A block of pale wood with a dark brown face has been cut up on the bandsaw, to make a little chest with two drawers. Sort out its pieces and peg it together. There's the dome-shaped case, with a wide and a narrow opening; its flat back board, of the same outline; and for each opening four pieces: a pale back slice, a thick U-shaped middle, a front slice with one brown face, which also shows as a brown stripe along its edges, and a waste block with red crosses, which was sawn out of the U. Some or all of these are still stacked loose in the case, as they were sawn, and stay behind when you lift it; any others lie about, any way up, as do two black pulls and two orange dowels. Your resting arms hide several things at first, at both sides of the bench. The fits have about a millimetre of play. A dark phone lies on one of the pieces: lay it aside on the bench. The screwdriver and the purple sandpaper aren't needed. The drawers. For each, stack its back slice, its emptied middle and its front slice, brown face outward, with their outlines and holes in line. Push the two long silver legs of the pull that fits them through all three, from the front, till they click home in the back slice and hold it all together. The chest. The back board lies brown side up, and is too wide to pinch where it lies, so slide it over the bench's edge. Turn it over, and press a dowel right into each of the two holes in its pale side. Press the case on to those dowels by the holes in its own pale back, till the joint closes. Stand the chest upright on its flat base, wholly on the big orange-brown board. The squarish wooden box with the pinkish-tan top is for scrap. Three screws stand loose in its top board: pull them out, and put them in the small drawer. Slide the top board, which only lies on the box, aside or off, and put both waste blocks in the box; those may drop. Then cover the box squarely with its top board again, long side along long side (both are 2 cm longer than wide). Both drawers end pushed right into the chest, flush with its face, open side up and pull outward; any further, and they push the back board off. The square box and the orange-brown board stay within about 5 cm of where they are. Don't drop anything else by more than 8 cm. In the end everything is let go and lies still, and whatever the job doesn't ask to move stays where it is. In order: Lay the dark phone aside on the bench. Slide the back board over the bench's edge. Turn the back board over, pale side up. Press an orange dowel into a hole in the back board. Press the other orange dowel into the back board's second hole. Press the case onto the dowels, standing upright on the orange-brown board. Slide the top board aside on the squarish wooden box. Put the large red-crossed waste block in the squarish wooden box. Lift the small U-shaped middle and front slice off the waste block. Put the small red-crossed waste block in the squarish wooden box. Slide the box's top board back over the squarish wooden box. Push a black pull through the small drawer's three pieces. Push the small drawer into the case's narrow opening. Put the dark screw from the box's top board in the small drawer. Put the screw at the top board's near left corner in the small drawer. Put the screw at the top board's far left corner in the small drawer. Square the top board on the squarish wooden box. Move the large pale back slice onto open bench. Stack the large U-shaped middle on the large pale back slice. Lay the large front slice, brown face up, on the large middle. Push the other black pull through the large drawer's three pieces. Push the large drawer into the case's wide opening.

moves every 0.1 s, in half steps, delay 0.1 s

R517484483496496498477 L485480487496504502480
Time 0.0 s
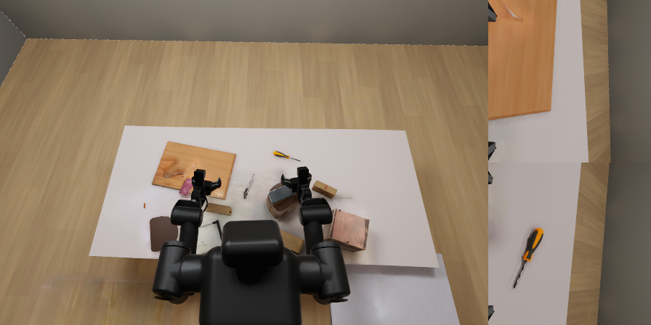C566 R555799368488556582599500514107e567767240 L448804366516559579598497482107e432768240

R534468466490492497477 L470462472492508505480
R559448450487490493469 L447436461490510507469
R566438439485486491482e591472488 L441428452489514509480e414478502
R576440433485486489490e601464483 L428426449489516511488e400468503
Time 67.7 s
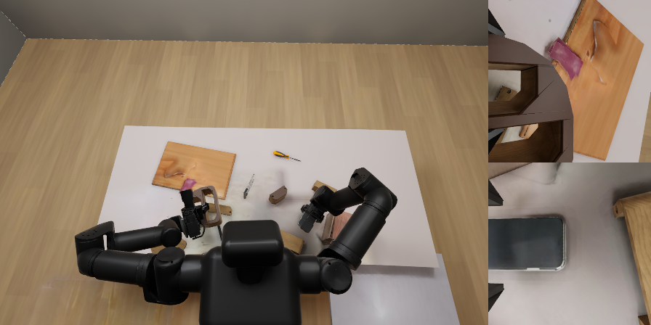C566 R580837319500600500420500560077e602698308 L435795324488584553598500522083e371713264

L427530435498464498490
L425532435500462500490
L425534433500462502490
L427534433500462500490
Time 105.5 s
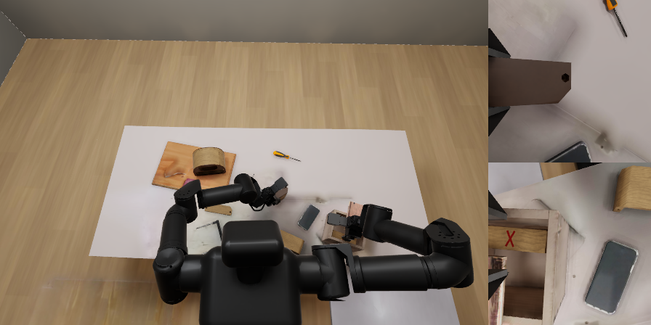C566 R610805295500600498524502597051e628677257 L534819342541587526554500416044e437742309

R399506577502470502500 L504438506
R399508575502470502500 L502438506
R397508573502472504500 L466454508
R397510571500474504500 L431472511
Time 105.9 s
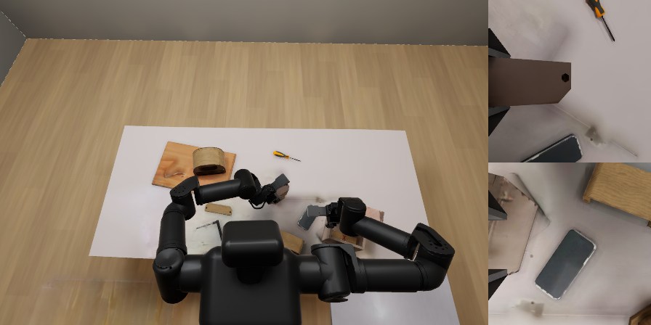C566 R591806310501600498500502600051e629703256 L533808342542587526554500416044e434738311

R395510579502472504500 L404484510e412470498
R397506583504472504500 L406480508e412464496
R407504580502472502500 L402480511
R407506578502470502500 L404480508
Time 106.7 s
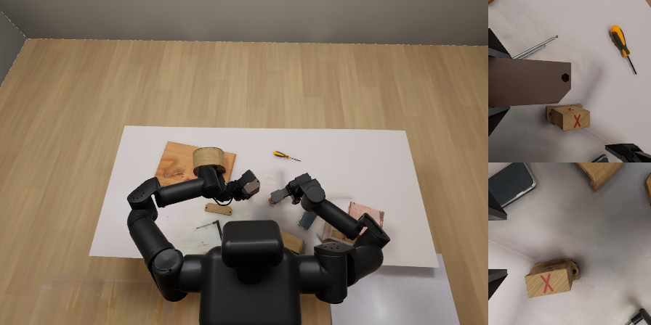C566 R551810339499600499458500591051e606743274 L495802344542587526554499416044e401727304

R445528550502480498500e454504561 L468488504
R472540532502486498500 L490494505e492486501
R493530513500492498500 L502496502e500490506
R502508504 L500496502
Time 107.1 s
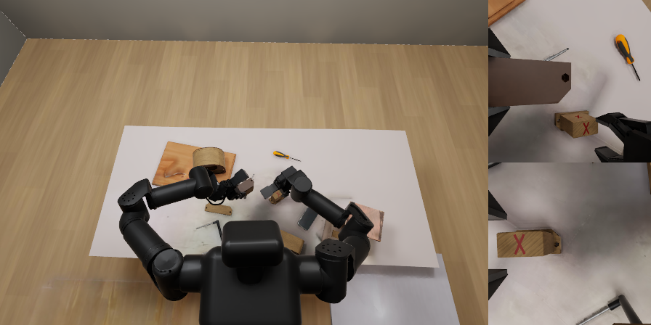C566 R540816347499600500446500584051e597745284 L489801345542587527554500416044e396724301

R502500504 L500496502
L500496502
L500496502
L500496504
L502496502
hold
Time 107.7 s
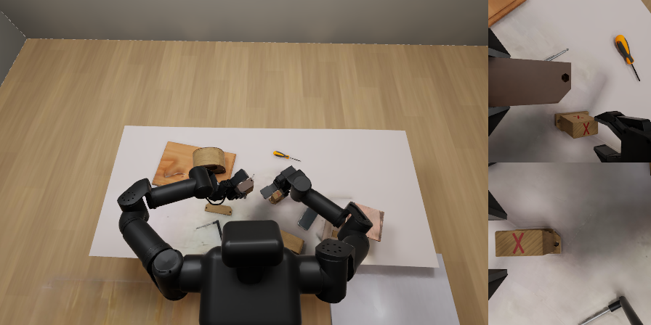C566 R540817348500600500446500584051e596745285 L489801345542587527554500416044e396723302

hold
R498504496500496500500
R493510490498492500500
R495524492
R498530498
R502530498
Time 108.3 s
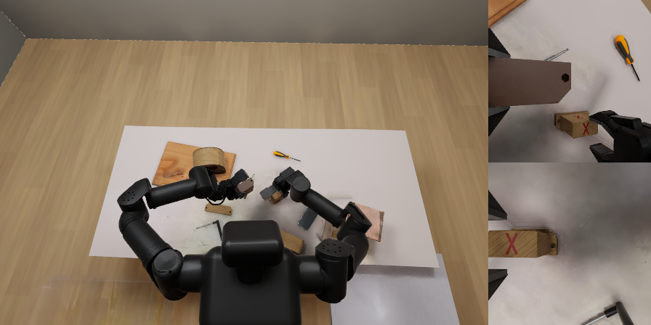C566 R539820347500600500443500582051e595746285 L489801345542587527554500416044e396723302

R502526496
R500522496
R500516496
R500514496
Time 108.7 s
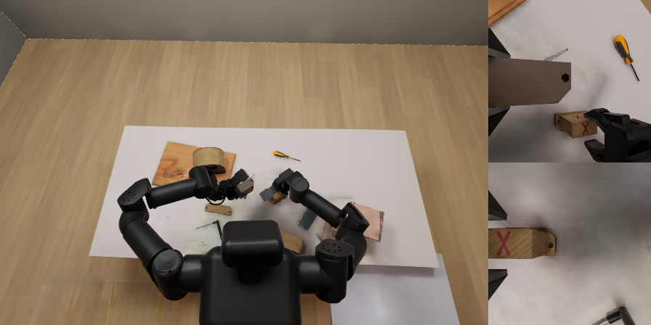C566 R539824347500600500443500582051e594747285 L489801345542587527554500416044e396723302

R500516496
R500516496
R502518496
R502512498500500500468
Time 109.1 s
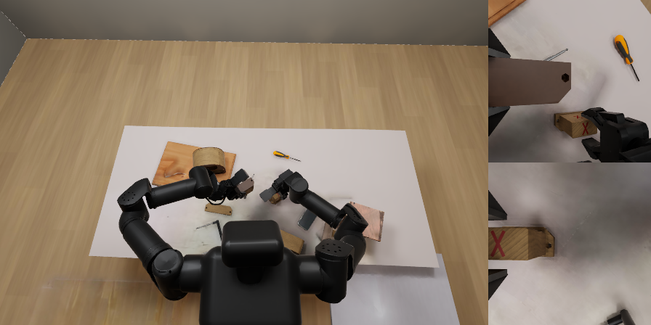C566 R539827347500600500443500582051e593747285 L489801345542587527554500416044e396723302

R500506496500500500468
R500502496500500500479
R500502496500502500487
R500502496500502500487
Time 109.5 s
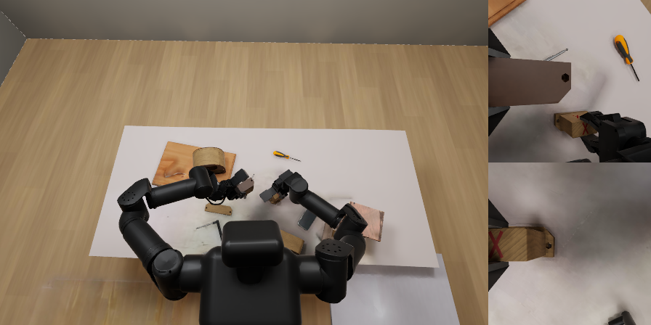C566 R539828347500600500443500582033e593748285 L489801345542587527554500416044e396723302

R500502496500500500487
hold
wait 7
R500478498
R500452498
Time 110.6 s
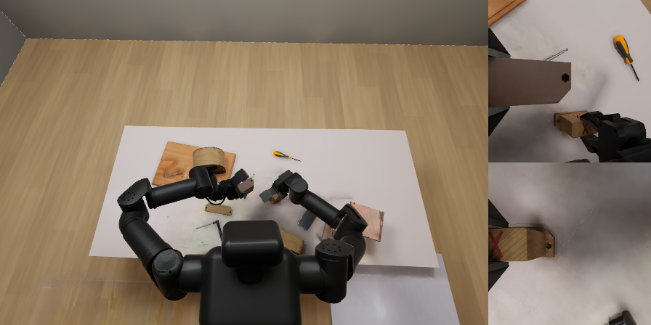C566 R539828347500600500443500582033e593748285 L489801345542587527554500416044e396723302

R522432493500494500490 L525504508
R541426487502486500490 L549506515
R572438473502482500490 L576508523
R588450462502480500490 L588512528
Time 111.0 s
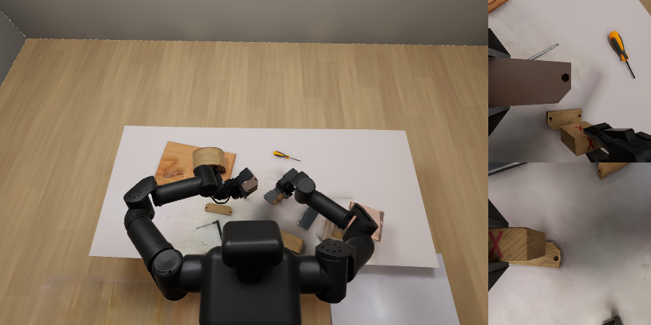C566 R545816343500600499437500578033e602742281 L497801347542587527554500416044e402725305

R599458455500480498490 L596512530
R595458454500480500490 L594514530
R595458456502480500490 L584536528
R597458455502480498490 L574558525e585516518
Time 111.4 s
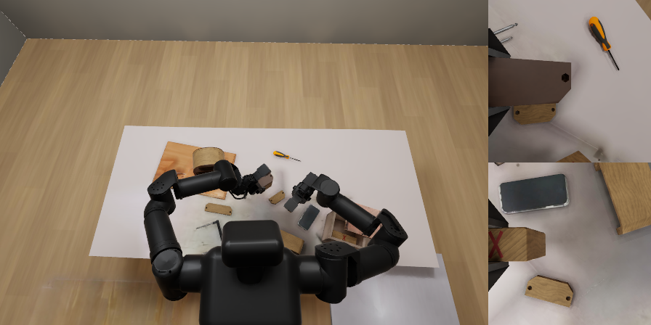C566 R563807334499600500425500567033e618728272 L516804353542587527554500416044e420729313

R595458456500480498490 L547584513e569522505
R597460455500480498490 L529590508
R597460453500480498490 L508578501
R597458453500480498490 L500564494
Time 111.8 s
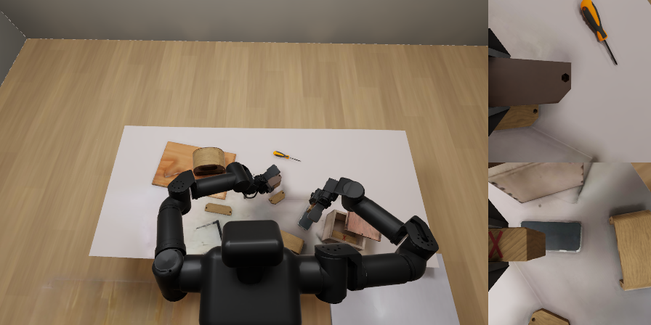C566 R580800325499600500417499556033e627712263 L526816356542586527554500416044e433733314

R597458455502480498490 L494538498
R599458455502482496490 L494516496
R597460455500482496490 L498504498
R593464456500482498490 L498504498
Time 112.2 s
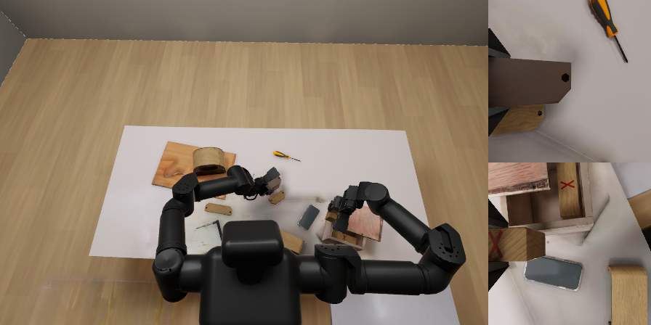C566 R601791314499600500408499540033e630692254 L526823356542587527554500416044e436736313

R562496474500490498490 L498504498
R533526490 L498504498
R506524496 L498504498
R504508498 L498504498
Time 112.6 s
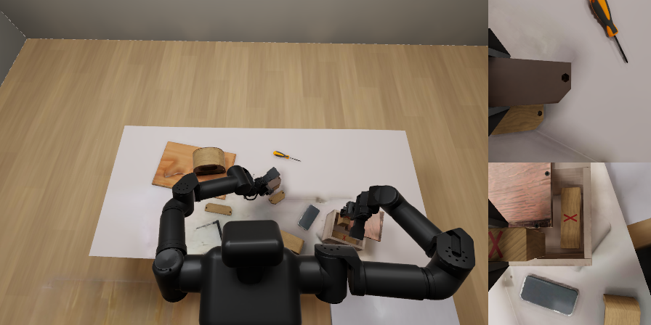C566 R611791309500600500406500533033e630685251 L526823356542587527554500416044e436736313

L498504500
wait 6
R500506502 L511504483
R498514500498498498490 L522506466
R498532498 L533508450
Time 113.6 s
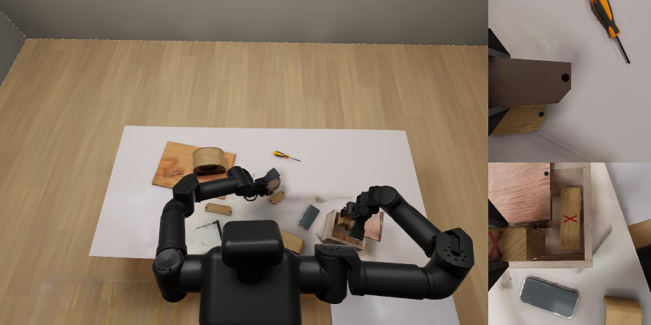C566 R612793309500600500406500534033e630687252 L527825354541587528555501416044e436737312

R498544498 L533508450
R498530498 L522504466
R498526496 L518502473
R502530500 L516502477
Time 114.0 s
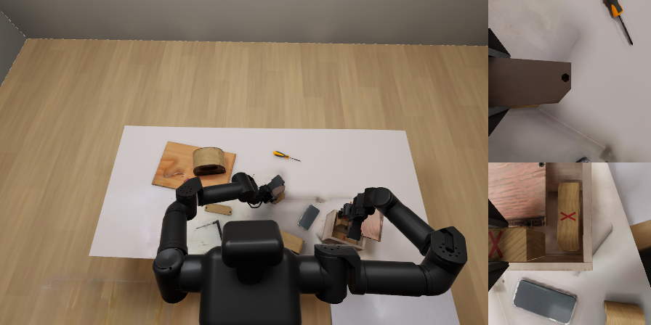C566 R611799309501600499406501533033e630691254 L531826347541587527555500416044e438740310

R498532496 L520504471
R498526498 L513504483
R498522498 L505504492
R500518498 L502502498
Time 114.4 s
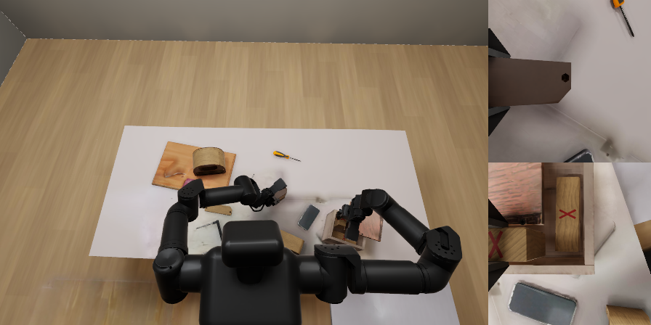C566 R611805309501600499406501533033e630695255 L534827343542587527554500416044e439741309

R500516498 L500504500
R500516498 L502504500
R498514498
R500508498 L502504498
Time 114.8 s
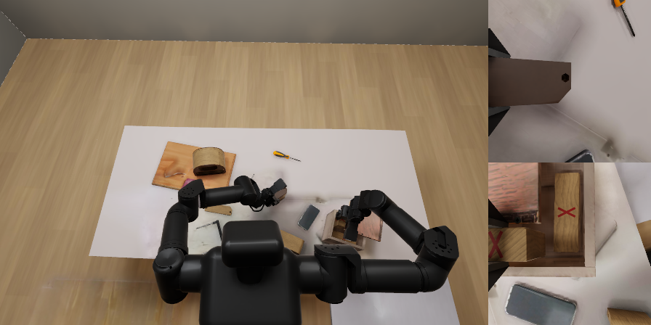C566 R611808309501600499406501533033e630697255 L534828343542587527554500416044e440741309

L500506498
L500506498
hold
hold
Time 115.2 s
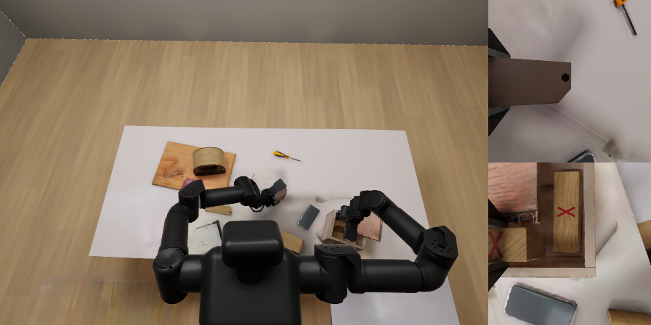C566 R612809309501600499406501533033e630698256 L534829343542587527554500416044e440742309

hold
hold
R498500500500500500515 L502498500500500498515
R498500500500500500515 L502500500500500500515
R500500500500500500512 L498500500500500500512
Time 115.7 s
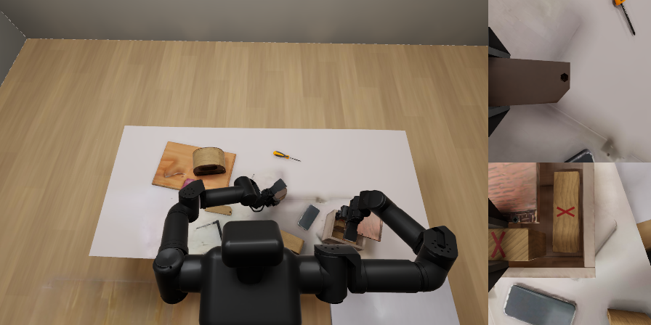C566 R611809309501600499406501533040e630698256 L534829343542587527554500416050e440742309

hold
hold
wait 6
R498480500 L492484495
R498460500 L483466489
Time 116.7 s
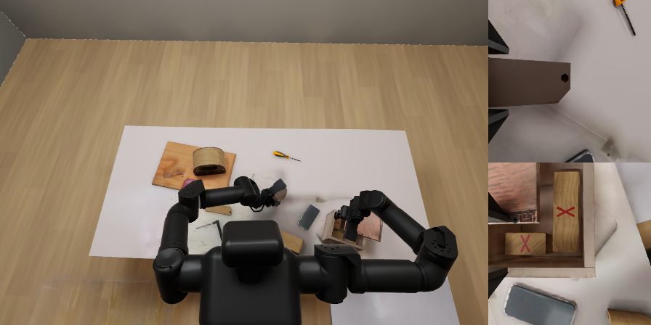C566 R611808309500600499406501533047e630697255 L534828343542587527554500416058e439741309

R543470511502516500500 L479450489
R581492519502530500500 L477444489
R614502520500540498500 L449454493494506504500
R618504520500544498500 L424466497489510509500
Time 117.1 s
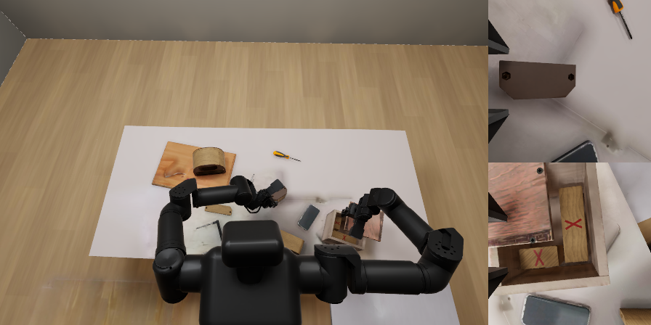C566 R621805310499600499411500546047e630695255 L528820339542587525553499415058e431738310

R618504524502546498515 L402466505487512511500
R616504526502546498515 L398464499485514509500
R614504526502544500526 L392462503487514511493
R610504525502542500519 L390464499487514513493
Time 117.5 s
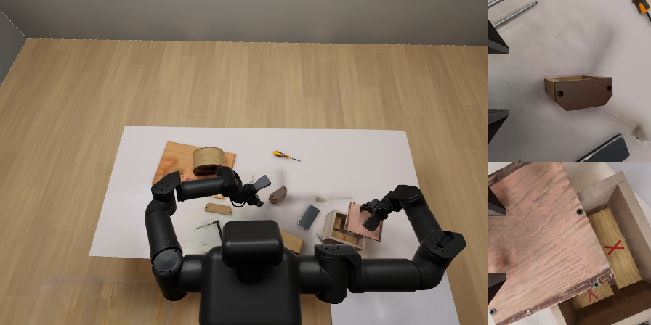C566 R642806313500600498428501569060e630700257 L511814337538592512546493412058e419730312

R588500522504534498513 L392464499485514513485
R566498522504526500500 L390466501485512513488
R535498514502514500500 L390466501487512511486
R511496513504506500500 L390466499487514511491e451430491
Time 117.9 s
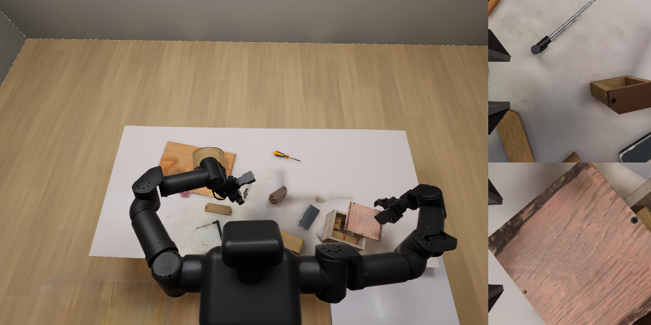C566 R661807316500600499447501585079e627711265 L486807335529595495537484408041e406717312

R501496508 L390466499487514513495e457430491
R500496504 L388466501487514515500
R502496502 L388468498485514513500
R502496502 L390468497485514513500
